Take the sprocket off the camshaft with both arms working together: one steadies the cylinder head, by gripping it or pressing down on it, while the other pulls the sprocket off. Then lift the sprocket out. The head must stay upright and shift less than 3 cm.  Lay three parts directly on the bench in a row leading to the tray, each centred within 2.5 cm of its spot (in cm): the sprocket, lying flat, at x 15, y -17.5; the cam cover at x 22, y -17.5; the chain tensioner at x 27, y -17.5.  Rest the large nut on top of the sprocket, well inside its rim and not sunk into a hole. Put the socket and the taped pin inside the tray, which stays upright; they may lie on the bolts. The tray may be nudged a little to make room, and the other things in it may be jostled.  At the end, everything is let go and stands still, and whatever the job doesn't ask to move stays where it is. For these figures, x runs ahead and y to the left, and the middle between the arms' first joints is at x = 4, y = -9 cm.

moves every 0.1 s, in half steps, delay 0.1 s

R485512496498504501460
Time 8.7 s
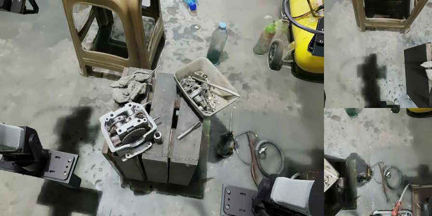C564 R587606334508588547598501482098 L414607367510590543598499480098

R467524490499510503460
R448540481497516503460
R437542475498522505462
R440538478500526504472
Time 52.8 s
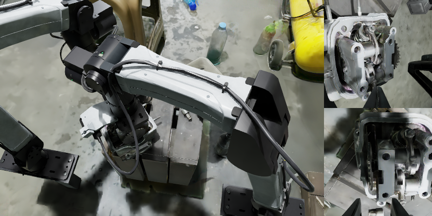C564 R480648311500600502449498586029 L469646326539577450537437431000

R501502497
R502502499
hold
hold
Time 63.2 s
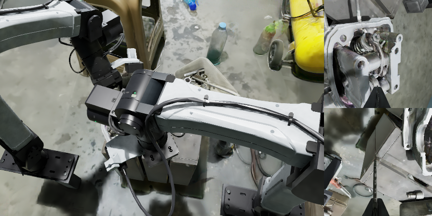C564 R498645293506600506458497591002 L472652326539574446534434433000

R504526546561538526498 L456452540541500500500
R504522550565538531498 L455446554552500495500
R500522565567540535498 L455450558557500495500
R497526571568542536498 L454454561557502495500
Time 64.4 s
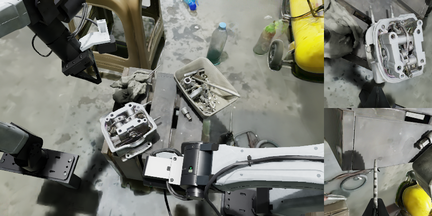C564 R522665297512584552496448585003 L459640338543588481530466411000

R443512540525504524498 L499486524514498498500
R445508539525504522498 L500488515513498499500
R447506540524504520498 L499492509508498499500
R449506539524502520498 L499496503
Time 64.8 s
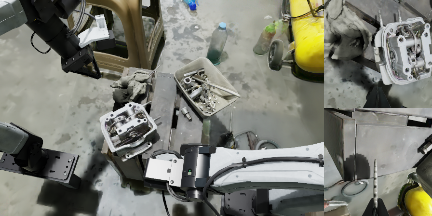C564 R521668297510584553498447585003 L458638340543589487531472409000

R453508537524502520498
R453508537523502518498
R453506537523502518498
R451500538523502518498
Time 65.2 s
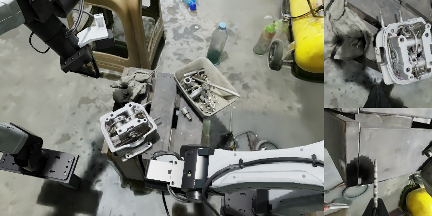C564 R521671297509584553498447585003 L458638340543589488531472409000

R453496537523502518498
R453496537522502517498
R455496537522502517498
R454496535522502517498
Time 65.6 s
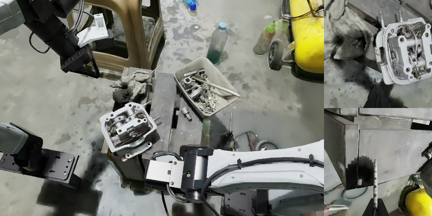C564 R521671298509584554498446584003 L458638340543589488531472409000

R454496535522502517498
R457494531519502518498
R458494529517504519498
R460494528516504517498
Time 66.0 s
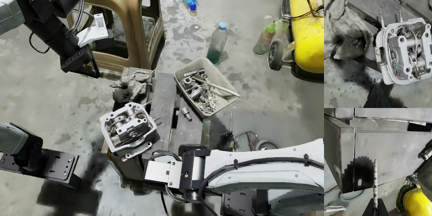C564 R520671299509582556498443582003 L458638340543589488531472409000

R460494524514502518498
R464494518512502517498
R469492513507502517498
R478492509505502513498
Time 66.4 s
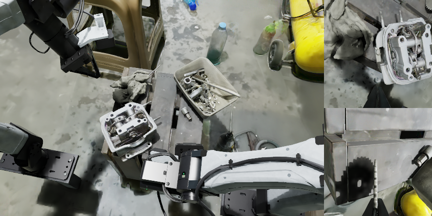C564 R516671301506580560500440580003 L458638340543589488531472409000

R486494508503502507498
R493494505
R497496503
R498496501
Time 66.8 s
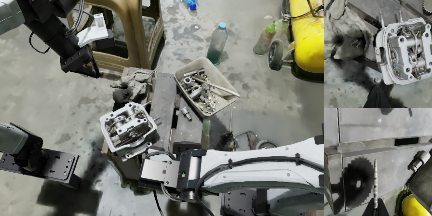C564 R515671302504579561503439579003 L458638340543589488531472409000

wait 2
R497504493500500500516
R498510486500500500516
R500518478500498500512
R500524474
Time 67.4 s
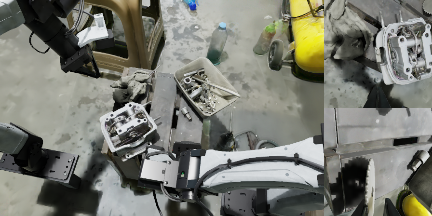C564 R514671301504578562504438578017 L458638340543589488531472409000

R503526471
R507532471
R512532471
R513534470
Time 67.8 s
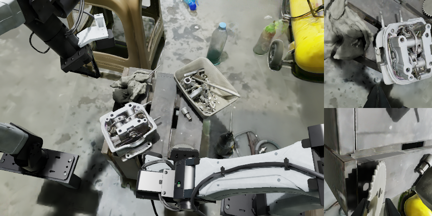C564 R513674298502578562504438578017 L458638340543589487531472409000

R512508473495504498500
R511484476492508501500
R515454489483518507500
R513432499474526515500
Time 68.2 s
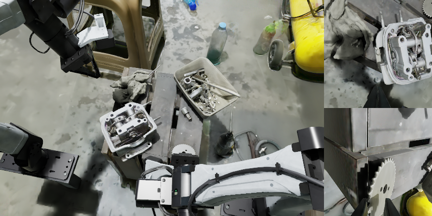C564 R513673296503579561508439579017 L458638340543589487531472409000

R517432510465530519500
R529444518460532517500
R538472523458528514500
R539488525455524513500
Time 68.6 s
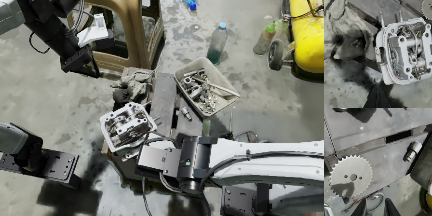C564 R515660303503586551534452581017 L458638340543589487531472409000

R536500533455522517500
R527504538455520521500
R520504542457516527500
R512502543459514531500
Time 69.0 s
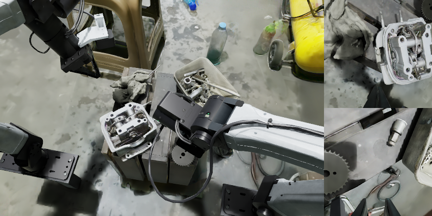C564 R524660314504594534556469577017 L458638340543589487531472409000

R507504543459512532500
R504506544458512533500
R504506546458514535500
R502504545460514534500
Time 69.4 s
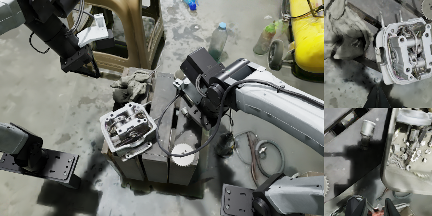C564 R530659326497598519572489568017 L458638340543589487531472409000

R491504519471504528500
R485510511474502526500
R483516507476502525500
R484518513475502524500
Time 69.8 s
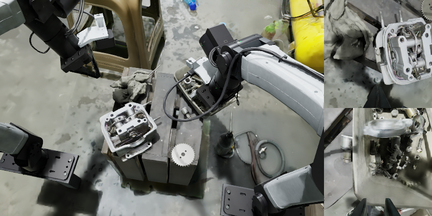C564 R532661333489599509579503561017 L458638340543589487531472409000

R485524511482500519500
R478522500487494516500
R474522496493490514500
R476520499495490513500
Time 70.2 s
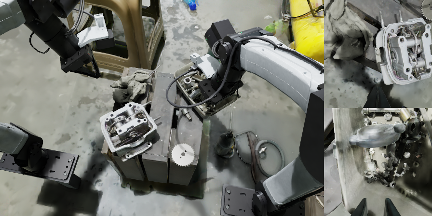C564 R532664336486599505581509558017 L458638340543589487531472409000

R480522498495492513500
R481524497494492511500
R481524497494492511500
R482526493494492511500
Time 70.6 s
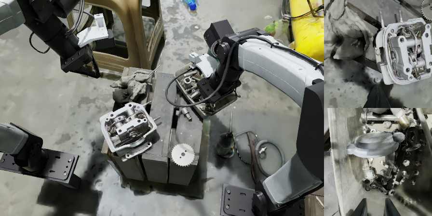C564 R532665337486599505581509559017 L458638340543589487531472409000

R483522490492492512500
R483516486491492510500
R486516482491492510500
R485514480491492510500
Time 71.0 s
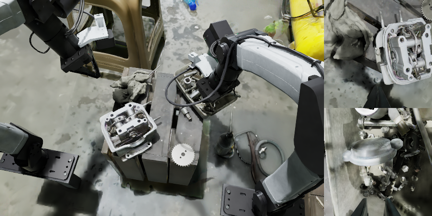C564 R531667339485599506581509559017 L458638340543589487531472409000

R485512480491492510500
R485512480491492510500
R488512481492494508500
R490508487493496505500
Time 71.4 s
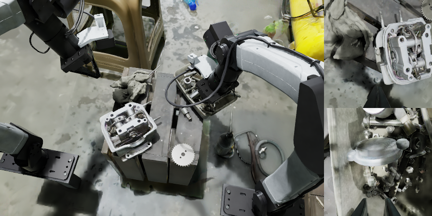C564 R530668337482598503579512560017 L458638340543589487531472409000

R495504493
R497500497
hold
hold
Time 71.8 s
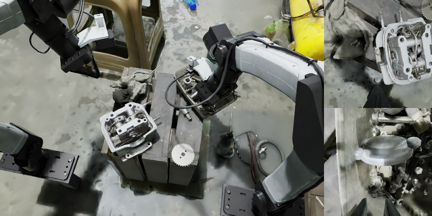C564 R530668336481598501578515561017 L458638340543589487531472409000

hold
R500506500500494500500
R501512502500488500500
R501512502500488500500
R501514502502486499500
